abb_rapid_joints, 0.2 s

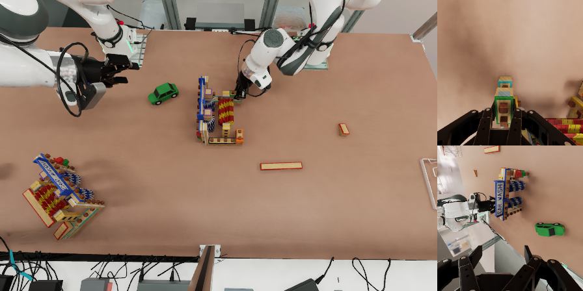R joints -3 -1 13 -116 41 88 -16, 403 -265 373, -46 59 -66, 10 -71 -70, 82. L joints -9 17 -42 -146 -1 171 -138, 285 104 75, -1 -26 -97, 100 -1 -1, 32. Camera 839 24 935, -32 0 -95, -1 100 0
T_ROB_R: MoveAbsJ [-2.6,-1.0,13.0,-115.6,41.2,87.6,-16.2], vmax, fine, tool0;
T_ROB_R: g_MoveTo 81.5;
T_ROB_L: MoveAbsJ [-9.3,17.0,-41.6,-146.4,-1.4,171.3,-138.0], vmax, fine, tool0;
T_ROB_L: g_MoveTo 31.9;

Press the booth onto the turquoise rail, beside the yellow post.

T_ROB_R: g_MoveTo 82.1;
T_ROB_L: MoveAbsJ [-9.2,16.9,-41.5,-146.7,-1.4,171.5,-137.8], vmax, fine, tool0;
T_ROB_L: g_MoveTo 0.4;
